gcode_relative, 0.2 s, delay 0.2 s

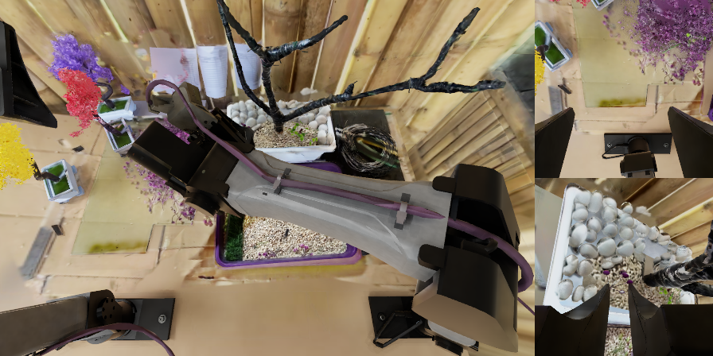R 348 53 161, 93 -16 -33, 9 -77 63, 17. L 274 353 304, 47 0 -88, -1 -100 -1, 87. Camera 66 6 547, 42 0 -91, -1 -100 -1

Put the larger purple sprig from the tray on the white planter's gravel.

T1 G91 G1 X2.7 Y-0.9 Z-2.4 A-0.3 B0.0 C0.0 S0.0
